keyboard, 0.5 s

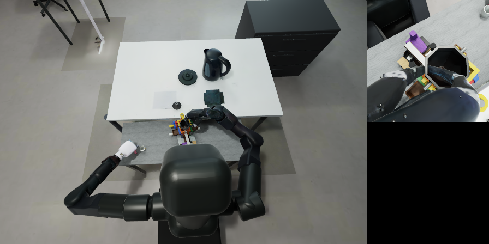R 18 968 394, -29 84 -46, -87 -4 49, 1, tips 0 105 163, -1 133 177, -10 98 117, -31 99 119, -48 100 120. L -364 1137 291, -17 94 30, 78 -5 62, 40, tips -7 106 159, -6 171 168, 8 110 110, 33 113 109, 41 114 111. Camera 1092, -1 92 40, 100 2 0

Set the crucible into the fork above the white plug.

R> f6 x1 L> x3
